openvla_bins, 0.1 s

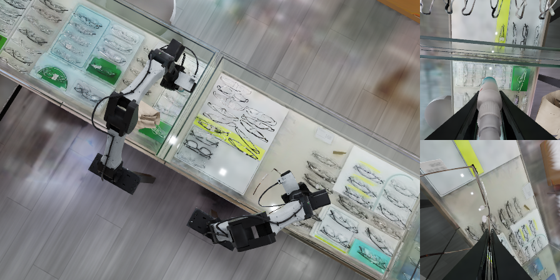R 333 194 1472, 7 -22 97, 83 -53 -18, 5. L -127 -226 1510, 23 24 94, -41 90 -13, 31. Camera 1522, 0 -13 -99

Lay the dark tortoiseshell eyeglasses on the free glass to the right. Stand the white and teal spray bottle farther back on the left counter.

128 128 128 128 128 128 5 128 129 129 127 128 128 81
